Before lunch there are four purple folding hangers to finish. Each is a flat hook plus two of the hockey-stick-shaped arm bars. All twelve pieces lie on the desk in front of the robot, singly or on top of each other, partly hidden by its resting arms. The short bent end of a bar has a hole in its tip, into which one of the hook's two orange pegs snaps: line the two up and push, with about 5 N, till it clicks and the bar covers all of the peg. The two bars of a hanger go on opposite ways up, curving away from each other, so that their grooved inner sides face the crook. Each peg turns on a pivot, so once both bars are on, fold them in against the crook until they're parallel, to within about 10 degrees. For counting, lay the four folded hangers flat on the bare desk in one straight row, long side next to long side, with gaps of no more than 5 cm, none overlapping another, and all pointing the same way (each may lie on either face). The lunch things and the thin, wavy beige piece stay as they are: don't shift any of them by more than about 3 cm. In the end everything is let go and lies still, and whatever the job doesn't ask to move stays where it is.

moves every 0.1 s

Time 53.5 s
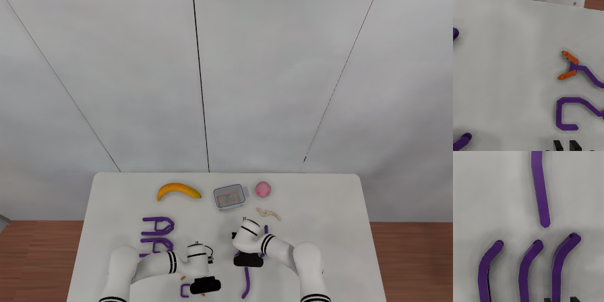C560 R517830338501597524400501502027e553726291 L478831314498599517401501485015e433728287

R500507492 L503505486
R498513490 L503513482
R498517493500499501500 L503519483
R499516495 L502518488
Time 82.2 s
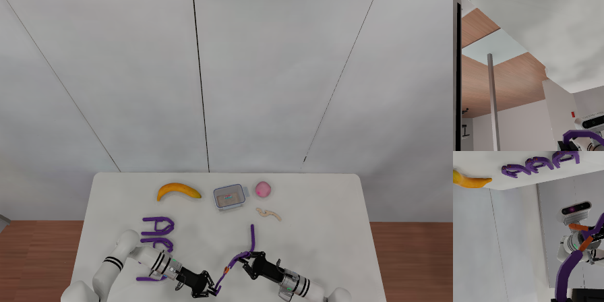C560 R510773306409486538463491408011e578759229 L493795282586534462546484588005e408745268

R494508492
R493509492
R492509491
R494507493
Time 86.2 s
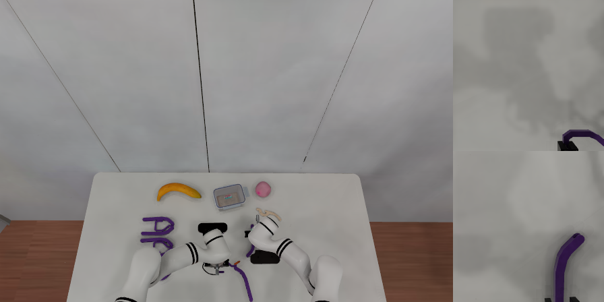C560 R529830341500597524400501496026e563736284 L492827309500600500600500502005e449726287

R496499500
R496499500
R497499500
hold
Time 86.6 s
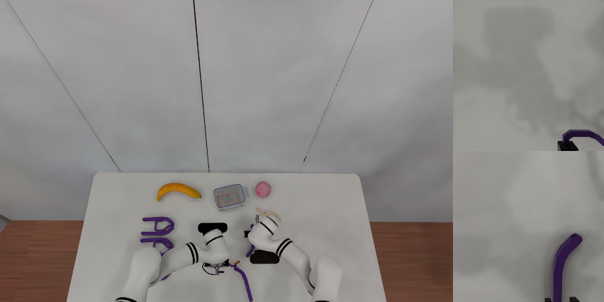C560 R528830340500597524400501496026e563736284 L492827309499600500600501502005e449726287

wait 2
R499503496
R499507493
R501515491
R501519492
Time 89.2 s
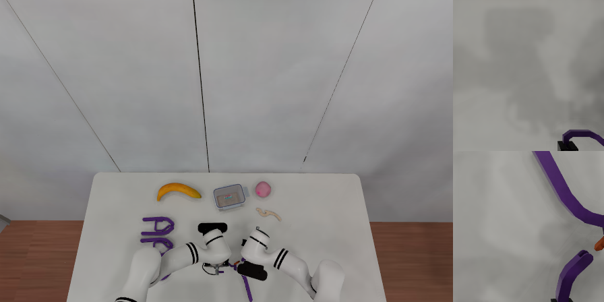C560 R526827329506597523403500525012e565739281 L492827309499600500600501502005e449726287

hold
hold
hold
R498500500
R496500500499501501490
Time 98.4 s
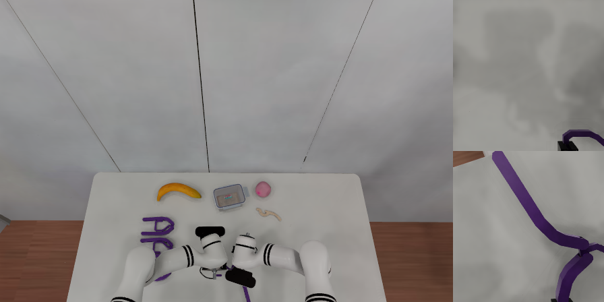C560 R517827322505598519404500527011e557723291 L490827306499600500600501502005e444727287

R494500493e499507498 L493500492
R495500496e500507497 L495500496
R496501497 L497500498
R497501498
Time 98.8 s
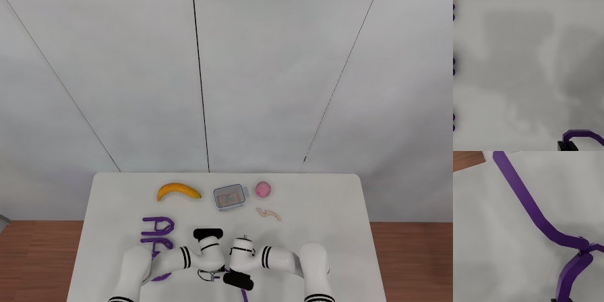C560 R515827320505598520404500526011e557725291 L488827304499600500600501502005e442727288

R498501499
hold
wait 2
R500500500500500500514
R502500501500500500509
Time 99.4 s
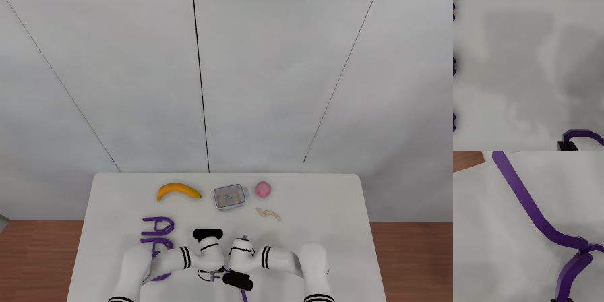C560 R515827320505598520403500526016e557725291 L488827304499600500600501502005e442727288

R502497500500500500513
R504494499500500500507
R501482496500503501505 L498500500
R499472494500505503500
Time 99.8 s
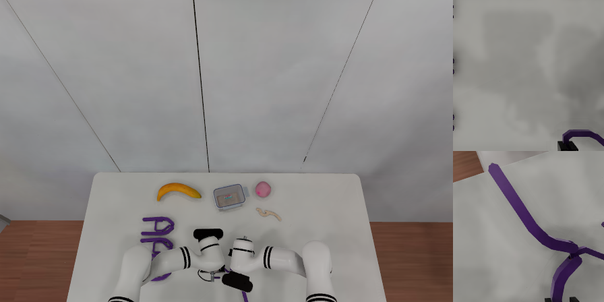C560 R513823318502598519404497528026e560724291 L488827304499600500600501502005e441727288

R485480489497517514515 L490501499
R477493485494529522515 L482501498
R474501481490532525523 L462501496501500500495
R473503481488532525516e529532475 L449501494502500499495
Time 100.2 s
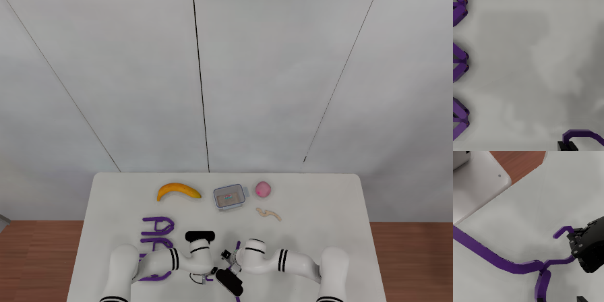C560 R501819311477596512428474564048e569728286 L479827301501600500600499501005e431726288

R473504481484532524520e523535471 L438502494
R471506478481531524513 L437501495502499499495
R470505478478530523507 L441501495
R470504477476529522500 L445502494502499500495
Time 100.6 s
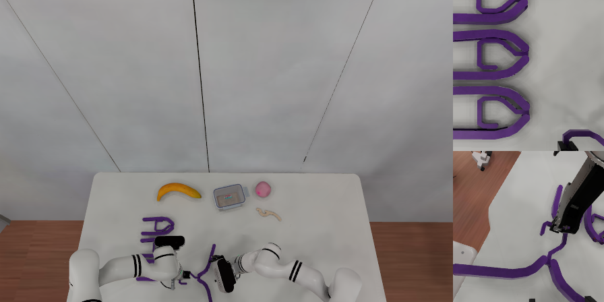C560 R488820303448585504473480594064e576741275 L456827298502600502600498501005e409724283

R472510481478525519500 L462501496
R475517482479520517500 L473501497e478501486
R485521489488511509500 L489500500e489503491
R494521495496503502500 L495501499
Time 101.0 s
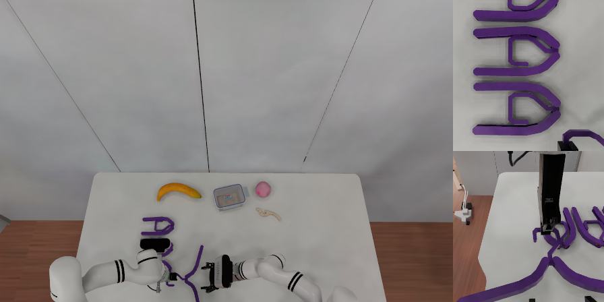C560 R479826298433574500498498600064e574750266 L447827297502600503600498502005e400724278

R498512498
R501505498
R501501498
R502501499
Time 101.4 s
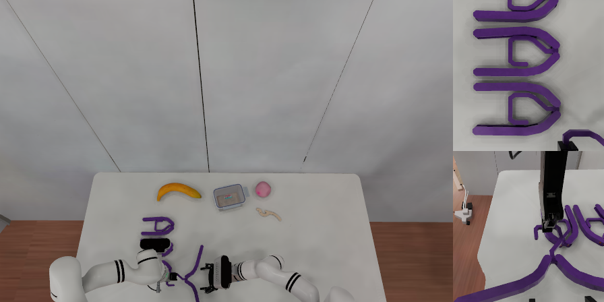C560 R479828298433574499498499600064e572751266 L447827297502600503600498502005e400724278

R502501499
R502502499
R502502499
R502501499
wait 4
R490500500499500499500
R480499500
R470498499
R467499499
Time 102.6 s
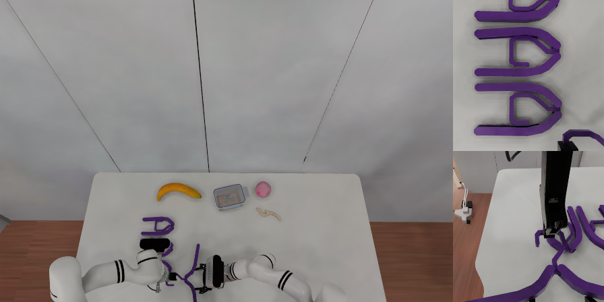C560 R473829298435576499498500600064e567751268 L447827297501600503600499501005e400724278

R467498499
R467495499
R473495499
R478494500
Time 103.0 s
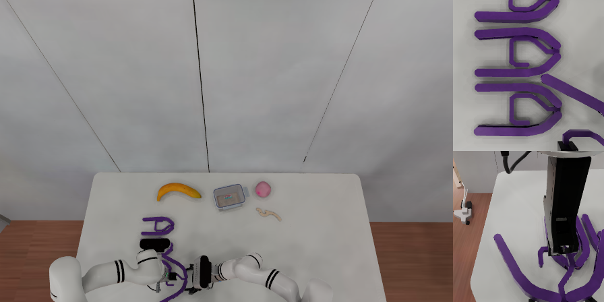C560 R464829297435576498498500600064e559751271 L447827297502600504600498501005e400724278

R485495500e494496507
R491495500e498496506
R495495502
R496496502
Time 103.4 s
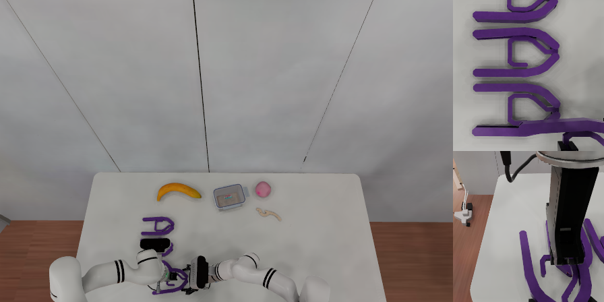C560 R462829297435576498497500600064e558750272 L447827297502600504600498502005e400724278

R496496501
R496497501
R496497501
R498498501
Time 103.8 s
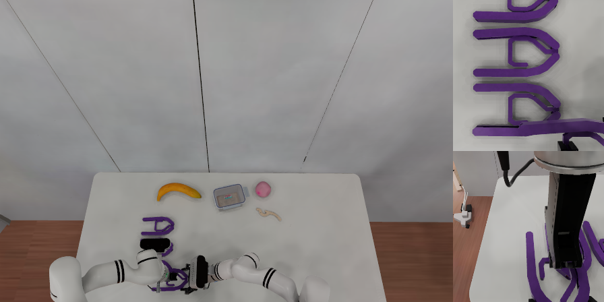C560 R461828297434575498498500600064e558750272 L447827297502600504600498502005e400724278

hold
hold
hold
R507501500
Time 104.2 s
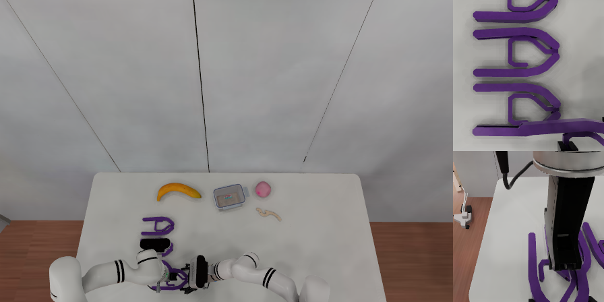C560 R461828298434575499498500600064e559750272 L447827297502600503600498502005e400724278

R513501500
R526498501
R536495500499501498500
R548495501499501495500 L490502494
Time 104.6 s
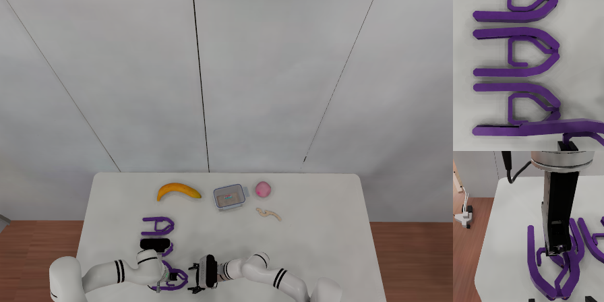C560 R470825298434575499498500600064e567749271 L447827297502600503600497501005e399723277

R555495501500501493500 L481504487
R558496501500501491500 L461508476500499502495
R559496501500500490500 L450510469
R558495501500500490500 L459519476500499502495
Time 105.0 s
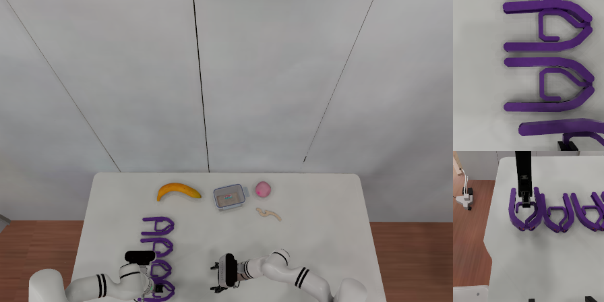C560 R491822298442582499498500600064e581742270 L433831287501600503600499501005e390723269

R558494501500500491500 L476526488e490518476
R557494501500500491500 L493521496e498520484
R557494501499501490500 L498514496
R550495500499501491500 L501508501
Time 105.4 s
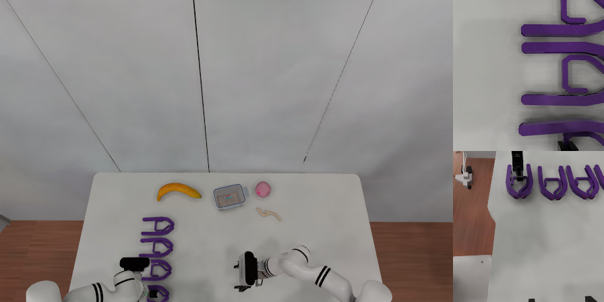C560 R512818299452588499498500600064e591734268 L429838285501600503600499502005e388728263

R544496500500501493500e517489489 L500505501
R532497499500500495500e512495490 L500503500500500501514
R523500498499500496500 L499502500500500501510
R512500498 L499501500500500500507
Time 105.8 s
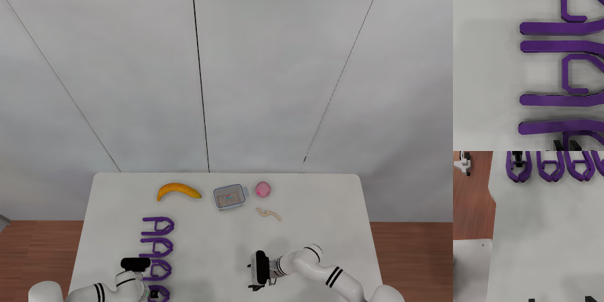C560 R523817299457590500498500600064e596731265 L430839284500600503600500502014e389729263

R506501498 L498500501e499503496
R503501498 L498500501
R503501498
R503501498
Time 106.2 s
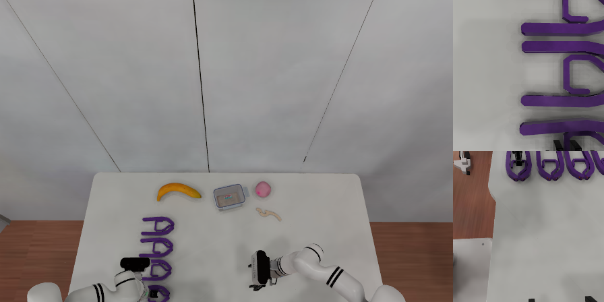C560 R523817299458591499498500600064e596731265 L429839284500600503600500502015e389730262

R503501498
R502501499
R502501499
hold
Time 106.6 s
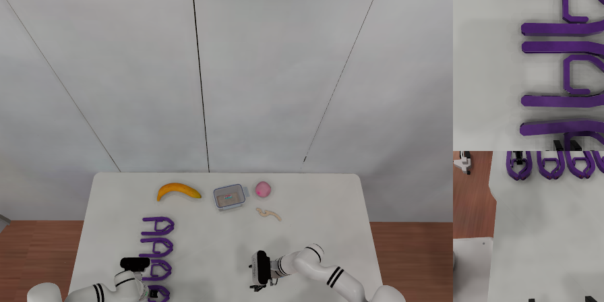C560 R524817299458591499498500600064e596731265 L429839285500600503600499502015e388730262

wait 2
L500496500
L500493500
L496480500
L491469501
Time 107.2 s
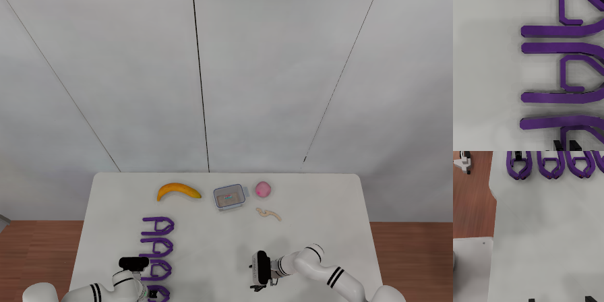C560 R524817299458591499498500600064e596731265 L429834284501600503600499502015e386726261

L470466502500500501516
L452467501500500501516
L446471500500498501520e475462472
L451474500499498501512e481467472
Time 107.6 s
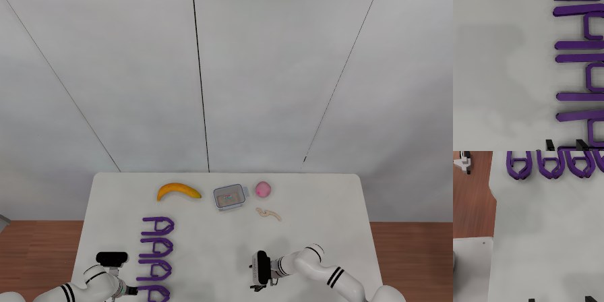C560 R524817299458591499498500600064e596731265 L413821285501600503600499500036e378712255

L465482497499498501506
L476488499
L490495499
L496498500
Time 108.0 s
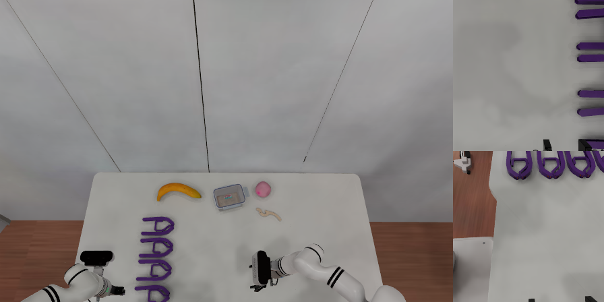C560 R524817299458591499498500600064e596731265 L404817284500600502600500501039e375705250

hold
hold
hold
hold
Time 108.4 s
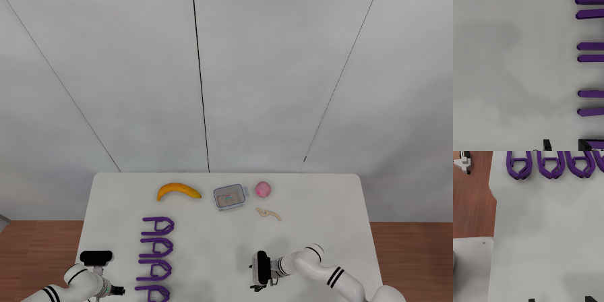C560 R524817299458591499498500600064e596731265 L404817284500600502600500501039e375705250

hold
hold
hold
hold
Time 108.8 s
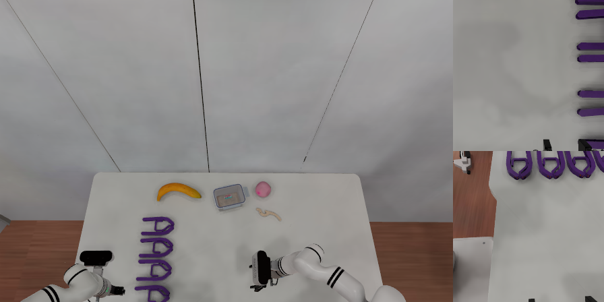C560 R524817299458591499498500600064e596731265 L404817284500600502600500501039e375705250

hold
hold
hold
hold
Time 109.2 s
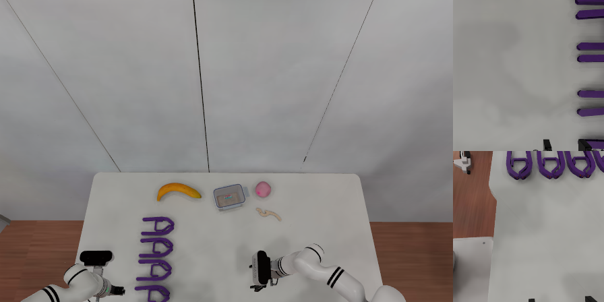C560 R524817299458591499498500600064e596731265 L404817284500600502600500501039e375705250

done
